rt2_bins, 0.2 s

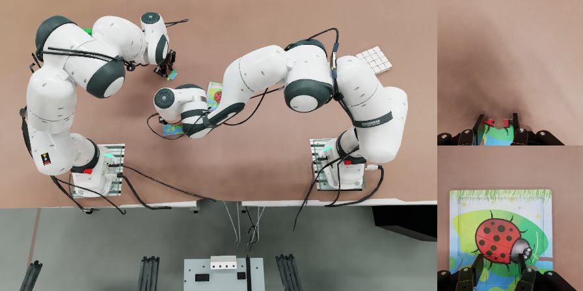R 168 175 22, 17 3 -99, 8 -100 -1, 49. L 439 227 11, 0 1 -100, 83 -56 0, 39. Camera -300 -1 1165, 30 0 -96, -3 -100 -1

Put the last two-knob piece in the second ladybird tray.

0 128 128 128 128 128 128 103 128 128 128 128 128 128 170
